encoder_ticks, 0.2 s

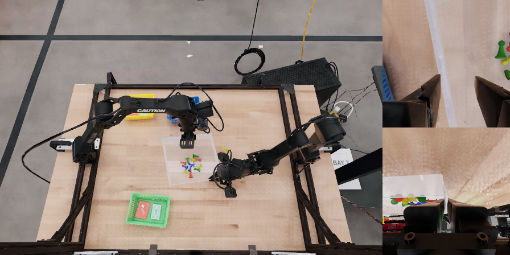R joints 16 102 31 31 5 8, -96 -73 32, -12 77 -63, -99 -13 2, 2. L joints 13 127 103 -59 5 16, 84 14 69, -7 -14 -99, -100 6 6, 29. Camera -315 5 1036, 41 1 -91, 1 -100 -1
2235,3208,2405,2400,2108,2136,2,2198,3489,3220,1372,2110,2229,29

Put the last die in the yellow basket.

2235,3208,2405,2400,2108,2136,0,2100,3466,3150,1461,2137,2374,29
